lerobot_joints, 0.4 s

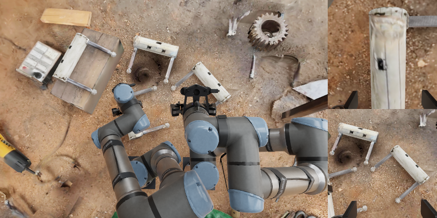R joints 1 -37 -107 -128 61 90, 264 -76 450, 49 -2 -87, 2 -100 3, 88. L joints -58 -72 -145 -52 96 12, 299 212 107, -4 10 -99, 32 -94 -11, 88. Camera 64 6 1257, 22 2 -98, 1 -100 -2
{"right_j1.pos": 1.3, "right_j2.pos": -36.7, "right_j3.pos": -107.2, "right_j4.pos": -127.7, "right_j5.pos": 60.9, "right_j6.pos": 89.7, "right_grip.pos": 100, "left_j1.pos": -58.4, "left_j2.pos": -71.5, "left_j3.pos": -144.9, "left_j4.pos": -52.2, "left_j5.pos": 96.4, "left_j6.pos": 12.4, "left_grip.pos": 100}

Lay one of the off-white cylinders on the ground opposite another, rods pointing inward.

{"right_j1.pos": 1.3, "right_j2.pos": -36.7, "right_j3.pos": -107.2, "right_j4.pos": -127.7, "right_j5.pos": 60.9, "right_j6.pos": 89.7, "right_grip.pos": 100, "left_j1.pos": -57.6, "left_j2.pos": -76.3, "left_j3.pos": -148.3, "left_j4.pos": -44.1, "left_j5.pos": 96.4, "left_j6.pos": 13.1, "left_grip.pos": 100}
